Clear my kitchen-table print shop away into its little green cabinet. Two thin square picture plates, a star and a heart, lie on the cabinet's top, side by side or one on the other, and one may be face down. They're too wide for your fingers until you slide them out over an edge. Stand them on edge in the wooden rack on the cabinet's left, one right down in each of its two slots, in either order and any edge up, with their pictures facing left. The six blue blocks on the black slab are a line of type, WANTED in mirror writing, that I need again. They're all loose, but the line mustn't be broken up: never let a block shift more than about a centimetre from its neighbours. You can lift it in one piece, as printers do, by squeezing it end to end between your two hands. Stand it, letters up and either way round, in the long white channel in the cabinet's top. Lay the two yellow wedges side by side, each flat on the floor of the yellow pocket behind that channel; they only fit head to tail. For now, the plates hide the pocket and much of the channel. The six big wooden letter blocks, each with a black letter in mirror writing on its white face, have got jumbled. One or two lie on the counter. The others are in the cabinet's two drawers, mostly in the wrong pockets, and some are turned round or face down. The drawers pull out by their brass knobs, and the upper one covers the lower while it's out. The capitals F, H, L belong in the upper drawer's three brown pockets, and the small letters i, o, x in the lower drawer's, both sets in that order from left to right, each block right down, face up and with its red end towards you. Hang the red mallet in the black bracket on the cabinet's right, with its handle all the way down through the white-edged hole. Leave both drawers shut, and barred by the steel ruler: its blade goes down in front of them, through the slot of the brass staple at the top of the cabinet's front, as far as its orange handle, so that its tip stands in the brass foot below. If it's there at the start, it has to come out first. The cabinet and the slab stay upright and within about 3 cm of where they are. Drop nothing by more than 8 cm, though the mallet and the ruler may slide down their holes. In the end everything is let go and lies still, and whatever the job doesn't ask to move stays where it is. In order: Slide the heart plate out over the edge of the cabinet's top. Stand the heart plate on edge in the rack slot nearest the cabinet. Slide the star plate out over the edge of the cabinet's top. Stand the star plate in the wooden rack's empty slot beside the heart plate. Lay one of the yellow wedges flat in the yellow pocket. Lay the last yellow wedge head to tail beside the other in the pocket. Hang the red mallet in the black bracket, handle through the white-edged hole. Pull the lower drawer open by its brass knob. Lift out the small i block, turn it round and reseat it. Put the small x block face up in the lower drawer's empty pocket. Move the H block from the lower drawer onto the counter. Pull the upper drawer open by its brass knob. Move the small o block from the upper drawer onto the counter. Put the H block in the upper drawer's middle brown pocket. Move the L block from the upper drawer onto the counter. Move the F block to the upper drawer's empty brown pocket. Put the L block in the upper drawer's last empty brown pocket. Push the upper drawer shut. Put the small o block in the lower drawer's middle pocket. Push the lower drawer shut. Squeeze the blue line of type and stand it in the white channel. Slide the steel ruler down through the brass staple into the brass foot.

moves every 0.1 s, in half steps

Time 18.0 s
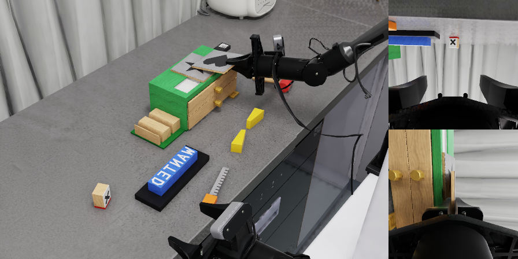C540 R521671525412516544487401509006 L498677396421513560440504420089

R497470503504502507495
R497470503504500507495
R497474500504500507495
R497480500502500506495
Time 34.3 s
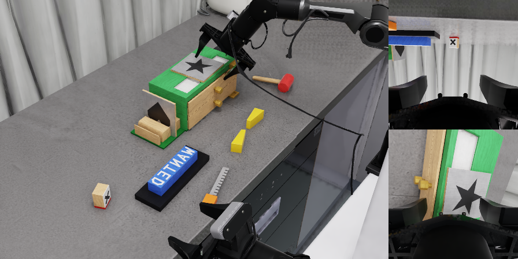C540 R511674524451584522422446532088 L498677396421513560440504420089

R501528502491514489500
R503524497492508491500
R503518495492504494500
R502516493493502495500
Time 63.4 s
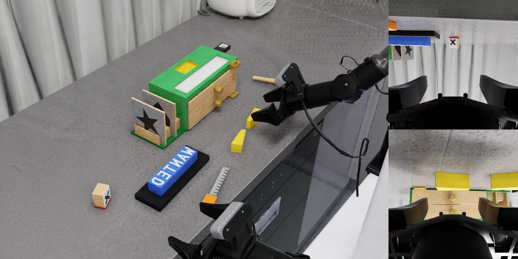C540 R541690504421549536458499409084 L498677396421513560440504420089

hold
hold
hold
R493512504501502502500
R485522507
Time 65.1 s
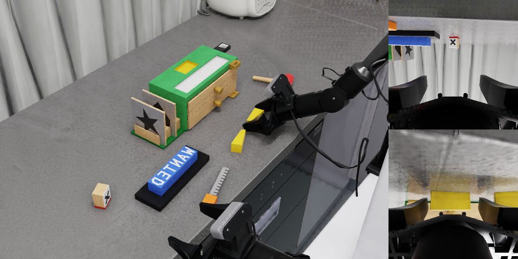C540 R537699505422551535459499409084 L498677396421513560440504420089

R500488506504502505500
R500488506504502505500
R500490503
R500492503
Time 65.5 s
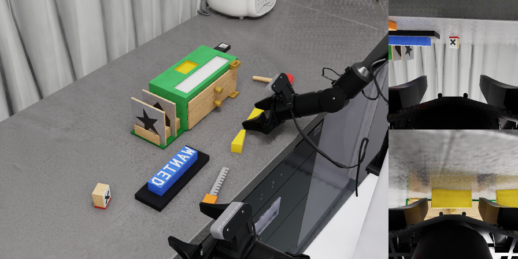C540 R536698506421550536458499409084 L498677396421513560440504420089

R500496500
hold
hold
hold
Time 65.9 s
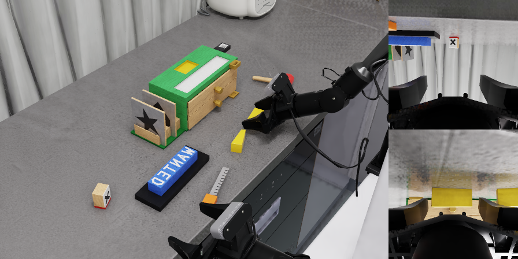C540 R536698506421549537457499410084 L498677396421513560440504420089

hold
R502500499500500500460
R502500499500500500460
R501500502500500500460
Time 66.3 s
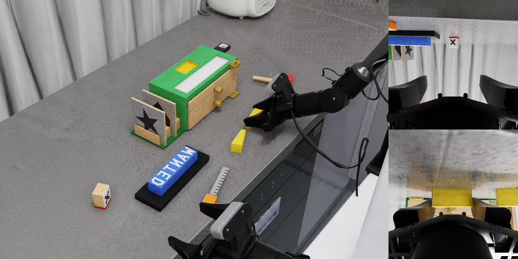C540 R536698506421549537457499410059 L498677396421513560440504420089

R501500502500500500460
R501500502500500500460
R501500502500500500460
R500476500
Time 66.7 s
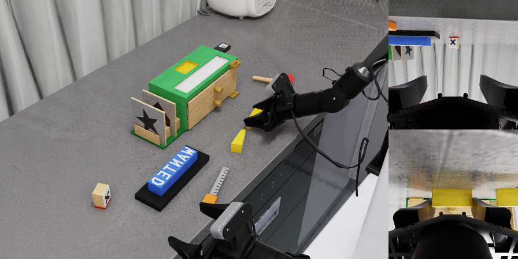C540 R536698506421549537458499409059 L498677396421513560440504420089

R499450498500498497490
R490430503494496508490
R479420510487496516490
R473418515484496521490
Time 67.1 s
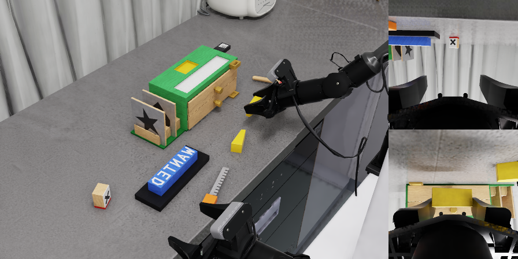C540 R535687507418546535459494409059 L498677396421513560440504420089

R469414513484494521490
R468414514487492519490
R466414515489494517490
R463416518492494515490
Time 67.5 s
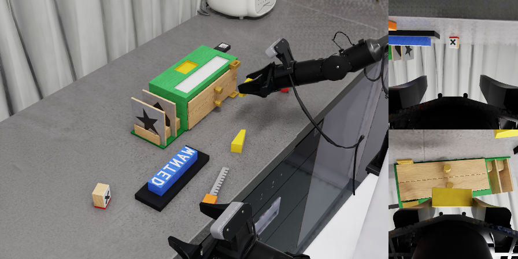C540 R530674509413539529463484409059 L498677396421513560440504420089

R460416521493496511490
R455418524496498508490
R451422528497498505490
R443436532497500503490
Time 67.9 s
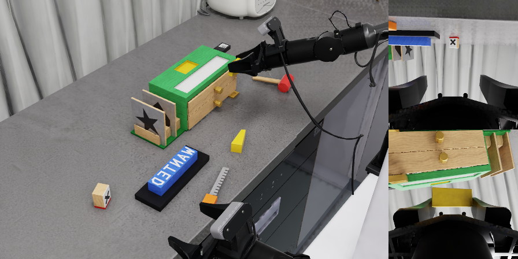C540 R522661513410535526465481408059 L498677396421513560440504420089

R440448537497502500490
R435460541499506496490
R434470545501508492490
R432480547501512489490
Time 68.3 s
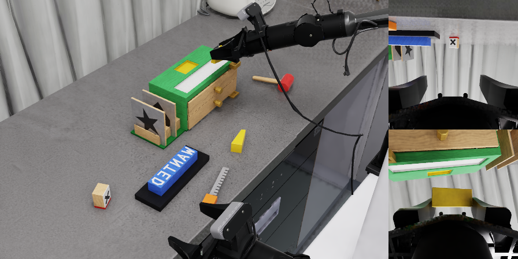C540 R511657519413540528464484408059 L498677396421513560440504420089

R435488550502514490490
R437496550505518491490
R441498545505518491490
R462492529503514495490
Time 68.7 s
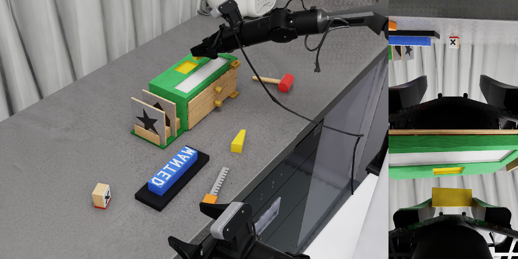C540 R501660528419546537454490412059 L498677396421513560440504420089

R469490526505512496490
R474488525506514498490
R474486525507514499490
R483484520507512499490
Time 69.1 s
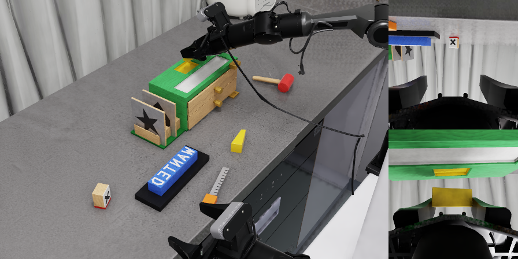C540 R495663531423548542449494414059 L498677396421513560440504420089

R490480519506512500490
R493476516506512500490
R496474517507512502490
R496474517507512502490
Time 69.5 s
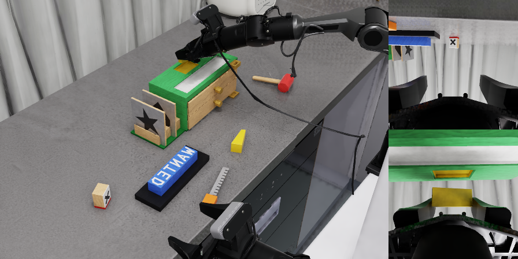C540 R492665533425548546446497416059 L498677396421513560440504420089

R499474517507512502490
R499472517507512502490
R503470516507510502490
R507466512504508502490
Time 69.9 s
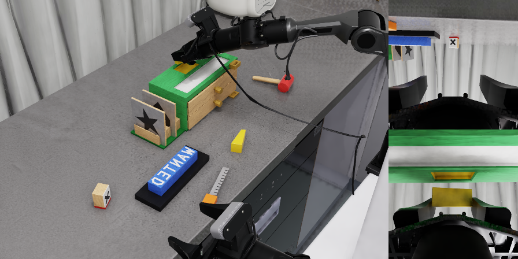C540 R490667535427548549444499417059 L498677396421513560440504420089

R512462511504508502490
R513462510503508503490
R513462510503506503490
R514464507503506503490
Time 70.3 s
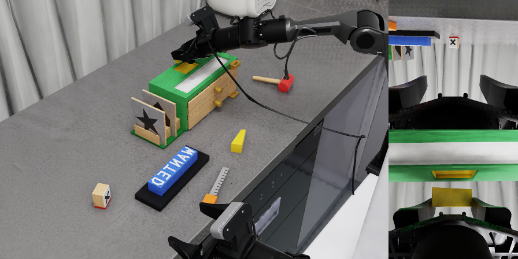C540 R490666535428548550443499418059 L498677396421513560440504420089

R512468505503504503490
R508472504
R504480502
R503490500
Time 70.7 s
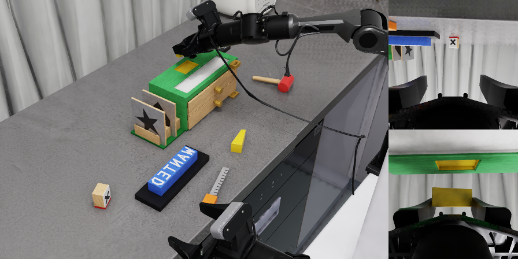C540 R492662536428546551442499419059 L498677396421513560440504420089

hold
hold
hold
hold
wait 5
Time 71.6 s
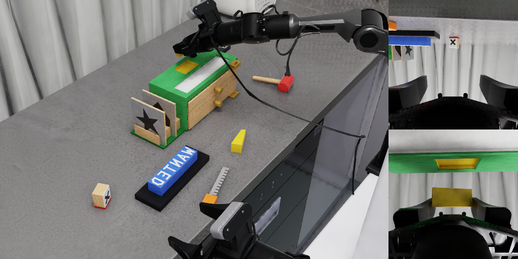C540 R492662536428546551442499419059 L498677396421513560440504420089

hold
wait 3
R496512498
R495522497499500498490
R492526496499498498490
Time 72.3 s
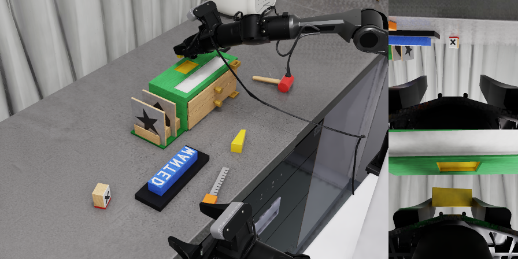C540 R492663536428546552442499419059 L498677396421513560440504420089

R491522495
R491524495
R491526495499498496490
R491528495
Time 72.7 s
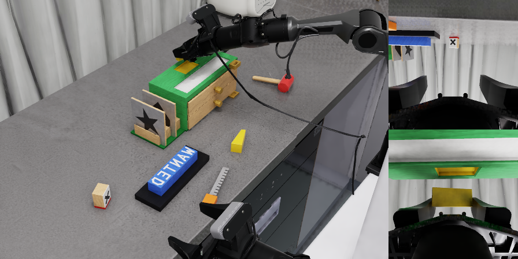C540 R491665536428547551442499419059 L498677396421513560440504420089

R489530493
R489528493497498497490
R492524494
R493518495
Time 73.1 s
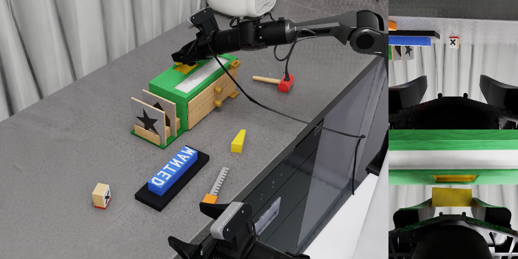C540 R491668535428548550443500418059 L498677396421513560440504420089

R495514497
R496512498
R496512498
R496512498
R497510497
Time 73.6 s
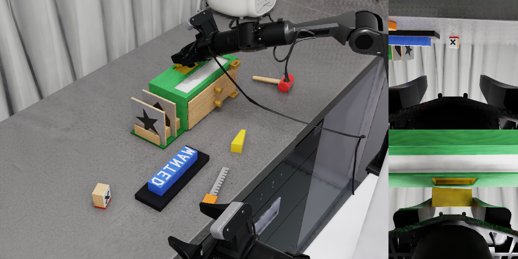C540 R490669535428549550443500418059 L498677396421513560440504420089

R499506498
hold
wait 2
R500508500
R500514500
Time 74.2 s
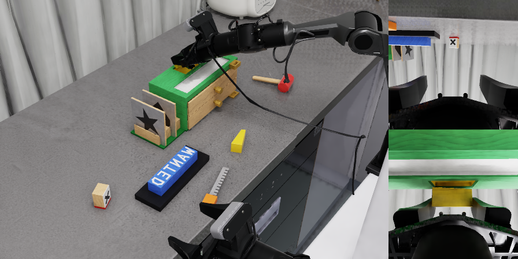C540 R490670535428549550443500418059 L498677396421513560440504420089

R500516500
R500516500
R500516500
R500514500
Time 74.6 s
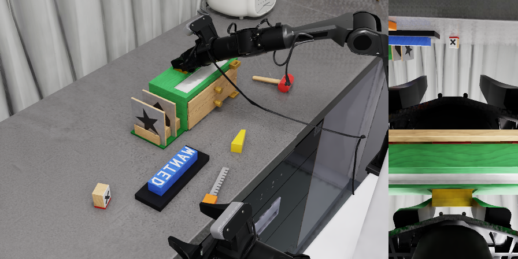C540 R490673535428548549443500418059 L498677396421513560440504420089

R500510503
R498504504
R498502504
hold
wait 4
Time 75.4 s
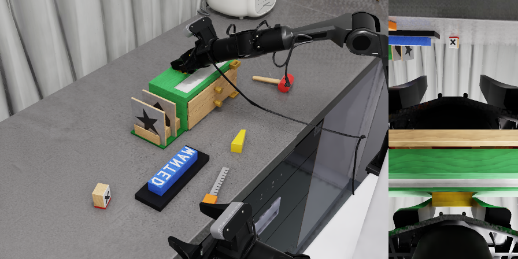C540 R490673535428548549443500418059 L498677396421513560440504420089

hold
hold
hold
R501500502499500498519
R501500502499500498519
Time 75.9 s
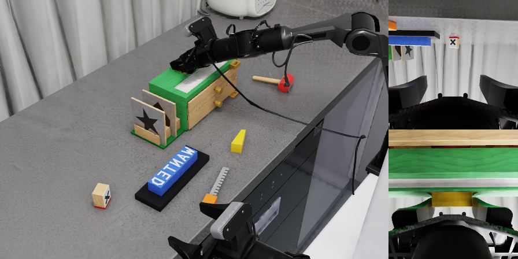C540 R489674535428549549443499418069 L498677396421513560440504420089

R501500502499500498515
R503496503
R503498503
R504498505
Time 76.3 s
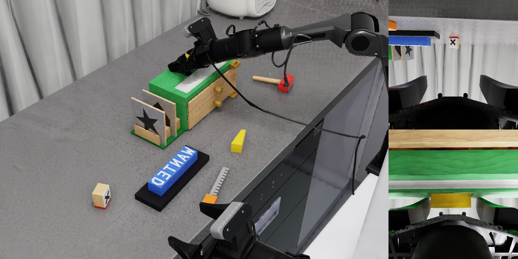C540 R489674535428549549443499418077 L498677396421513560440504420089

R503498503
R504480502
R502462499
R503448497501498502500
R502440496
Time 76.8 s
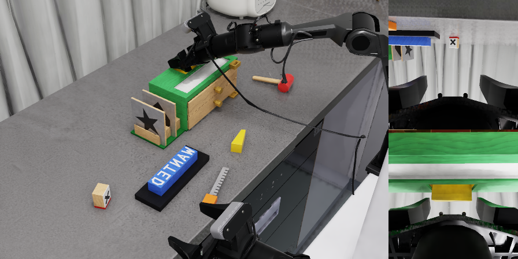C540 R490670535429550549443499418077 L498677396421513560440504420089

R518450475500494503500
R535462455498492501500
R547476437496490498500
R549490428495488497500
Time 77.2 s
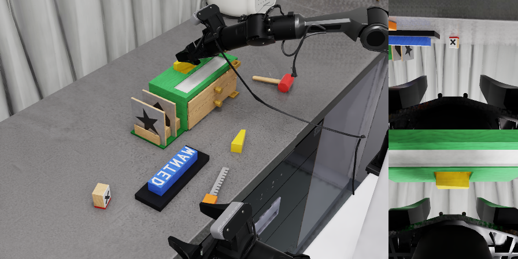C540 R496664530428551547445499417077 L498677396421513560440504420089

R548500423493486495500
R548508423493484495500
R548516426495484494500
R545522426494484492500
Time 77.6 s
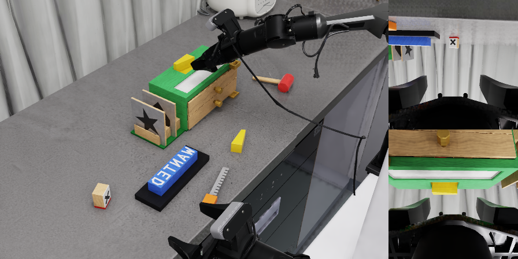C540 R505664519427555540450498413077 L498677396421513560440504420089

R541528424494484492508
R541534424494482490508
R540544427493484488500
R542550428494484487500
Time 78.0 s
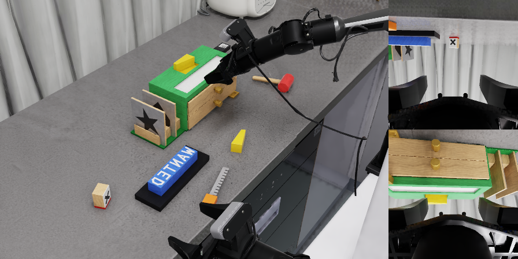C540 R513667508427560533456497410084 L498677396421513560440504420089

R540556430493484485500
R539558431494482484500
R537560432494482484500
R538562434494484484500
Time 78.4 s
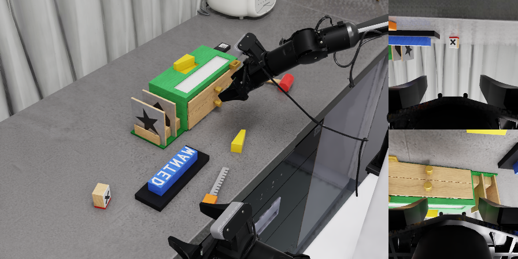C540 R521673498430566526463497407084 L498677396421513560440504420089

R537564435494484484500
R537566435495484481500
R524552454496488485500
R522550458497488487500
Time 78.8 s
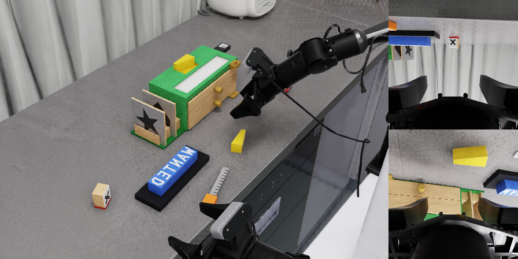C540 R526679490433571520469498405084 L498677396421513560440504420089

R521550459497490487500
R521552459497488487500
R514544470498492488500
R514540473498492488500
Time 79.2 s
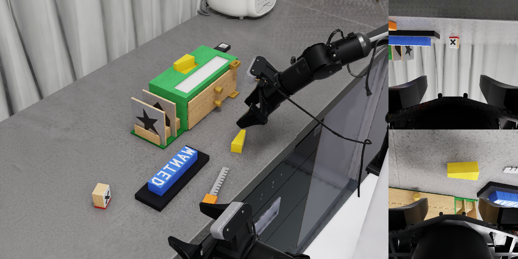C540 R529683486435574517473498404084 L498677396421513560440504420089

R511540473498492491500
R512540474498492491500
R511540475498494491500
R508536475498494491500
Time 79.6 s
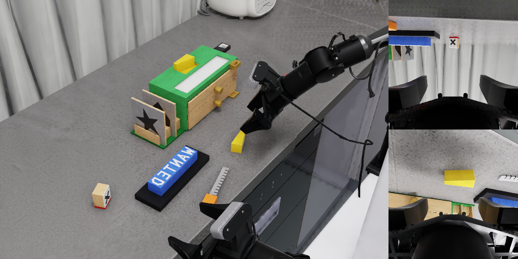C540 R531685484436576515475499403084 L498677396421513560440504420089

R508534475498494491500
R509536477498494491500
R509536479498494491500
R507534484498496491500
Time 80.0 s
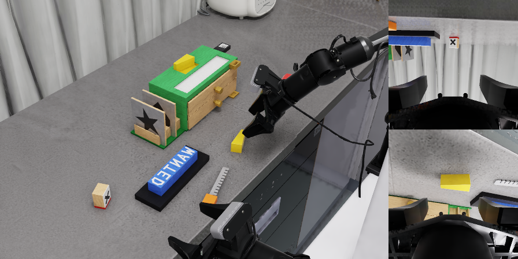C540 R532687482437577513477499403084 L498677396421513560440504420089

R504530486499496493500
R504528489499498493500
R504528489499498493500
R502528490499498493500
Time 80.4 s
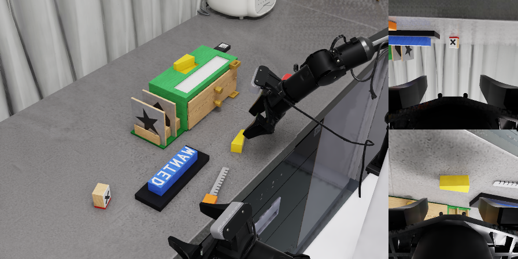C540 R533687481438577513478499402084 L498677396421513560440504420089

R502528490498498494500
R502526493
R500520494
R498510494
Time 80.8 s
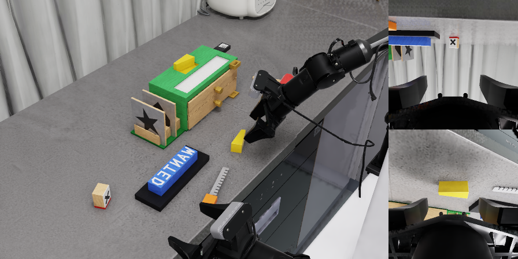C540 R533690481440579512478499402084 L498677396421513560440504420089

R497504497
hold
hold
hold
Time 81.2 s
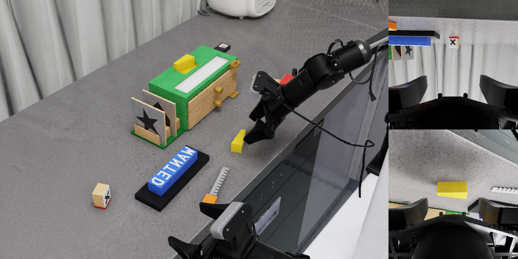C540 R533690480439579512479498402084 L498677396421513560440504420089

hold
R494514502
R490526503
R488530505500498500500
R491520508
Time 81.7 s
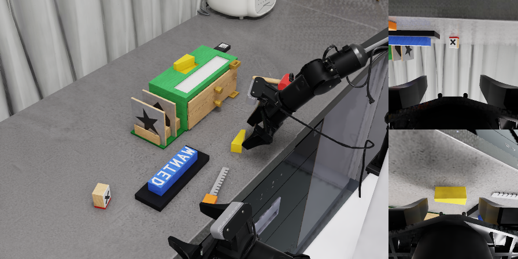C540 R532694480440579511480498402084 L498677396421513560440504420089

R491516508
R491512508
R492514509
R494514508
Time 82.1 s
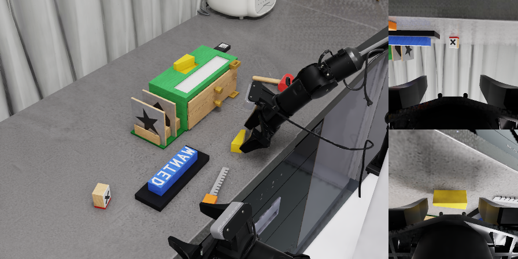C540 R531697480440579510481499402084 L498677396421513560440504420089

R494514508
R494512508
R494506508
R496500508
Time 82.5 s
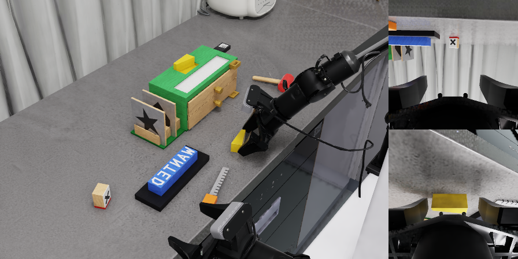C540 R530699480440579510481499402084 L498677396421513560440504420089

R499498508
R499496508
R499496508
R499496508
R501496507
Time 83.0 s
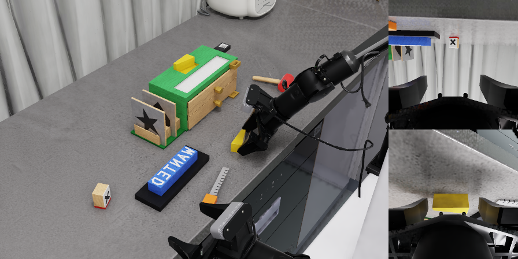C540 R529699480439579511481499402084 L498677396421513560440504420089

R501498504
hold
hold
hold
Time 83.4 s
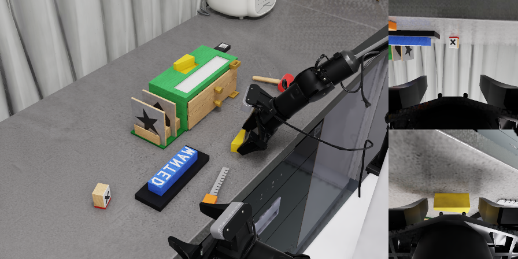C540 R529699481439579511480499402084 L498677396421513560440504420089

R500498500500500500460
R500498500500500500460
R500498500500500500460
R500498500500500500460
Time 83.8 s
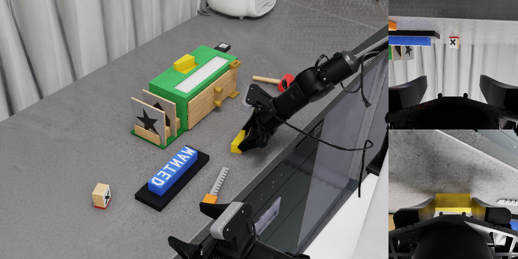C540 R529699481439579511480499402059 L498677396421513560440504420089

R500498500500500500460
R500498500500500500460
R500472500
R499446498
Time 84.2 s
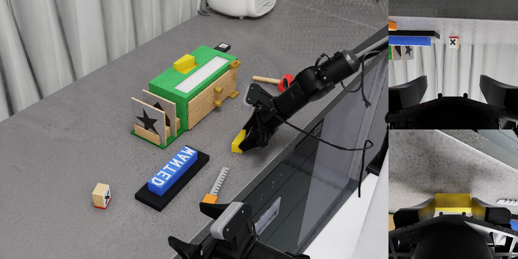C540 R530698481440579511480499402059 L498677396421513560440504420089

R487426513500504503490
R477420525501508504490
R471422537501512504490
R470424539501512504490
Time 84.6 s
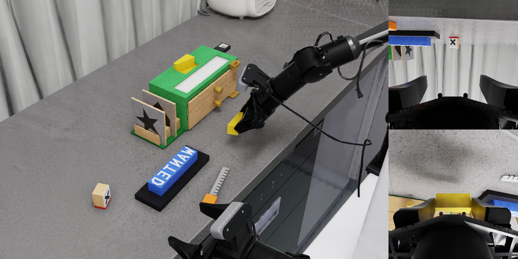C540 R527686485440579515474499403059 L498677396421513560440504420089

R468426543501512504490
R466428544501512504490
R466434547501512502490
R465438548501512502490
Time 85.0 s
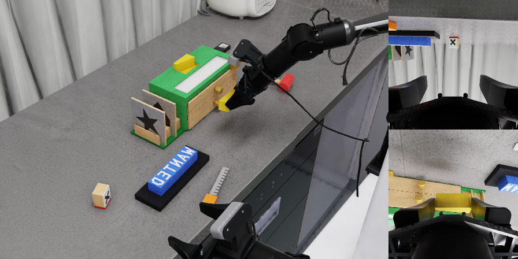C540 R522674493441578520466498406059 L498677396421513560440504420089

R462442551501512502490
R461442553503512503490
R459446558501512504490
R459448560501512504490
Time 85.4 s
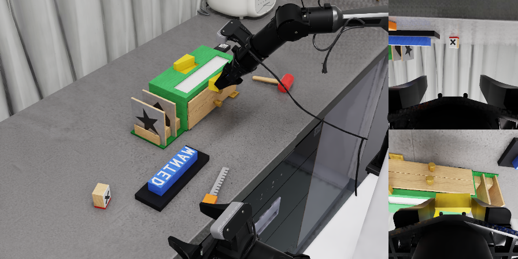C540 R516666502443578525458498409059 L498677396421513560440504420089

R456456563502512506490
R455460564502510506490
R454470567502510506490
R456474566502510506490
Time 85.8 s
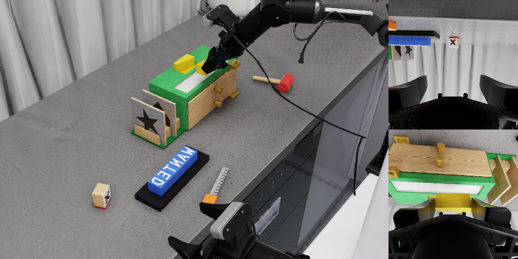C540 R509663514445578529451498413059 L498677396421513560440504420089

R469478544502508506490
R472482539504506507490
R473484536504506507490
R473482536504506507490
